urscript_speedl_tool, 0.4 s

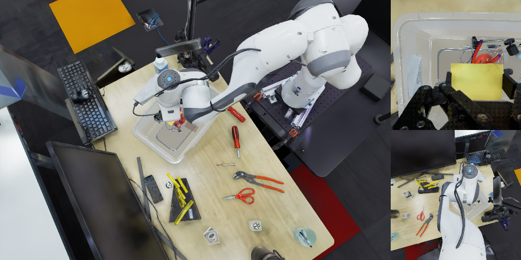R -123 1054 384, -13 99 4, 58 4 81, 74. Camera 1252, 0 96 28, 100 0 0

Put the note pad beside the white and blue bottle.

speedl(in_tool([0.115, -0.090, -0.016, 0.03, 0.04, 0.15]), a=5)
rq_move(157)
